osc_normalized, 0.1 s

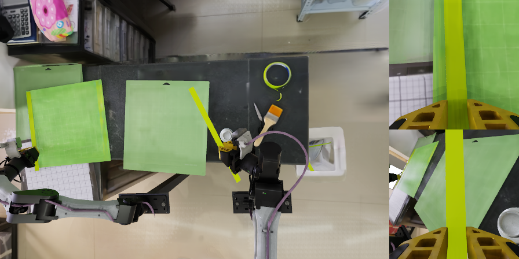R 220 -119 159, 45 77 -44, 44 -63 -64, 16. L 243 701 31, 53 0 -85, 8 -100 5, 16. Camera 289 -211 1055, -1 20 -98, -6 -98 -20

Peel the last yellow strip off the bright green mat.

[0.022, -0.079, 0.008, 0.056, 0.031, -0.099, 0.73, -0.001, -0.079, -0.029, -0.025, 0.003, -0.062, 0.74]
